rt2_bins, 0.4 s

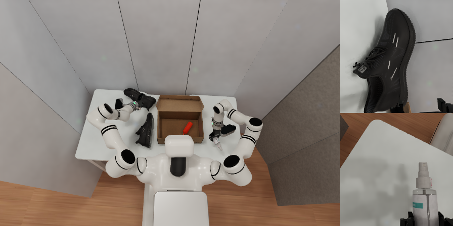R 297 -266 104, -18 -10 -98, -47 88 0, 42. L 548 257 163, 74 -24 -63, 60 -17 78, 62. Camera -172 40 1329, 47 1 -88, 5 -100 2

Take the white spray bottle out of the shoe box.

0 116 129 97 128 128 128 255 128 128 128 128 128 128 0
